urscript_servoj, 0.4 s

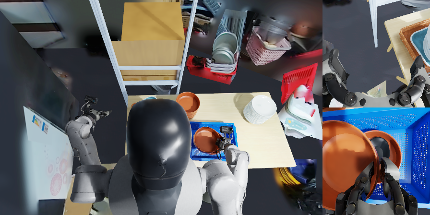R joints -126 -75 129 -132 -48 -11 60, 260 -412 148, 62 3 -79, -8 -99 -10, 11. L joints 83 -85 -116 -118 61 -34 -70, 457 339 253, 78 -23 -58, -28 -96 -1, 121. Camera -43 -7 1246, 45 -3 -89, -3 -100 2
servoj([-2.1935, -1.3168, 2.2445, -2.2954, -0.8351, -0.1876, 1.0535]) # right
rq_move(232) # right
servoj([1.4423, -1.4765, -2.0277, -2.0528, 1.0618, -0.5971, -1.2250]) # left
rq_move(0) # left

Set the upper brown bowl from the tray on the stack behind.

servoj([-2.2122, -1.3480, 2.2089, -2.3458, -0.8671, -0.1655, 1.0493]) # right
rq_move(255) # right
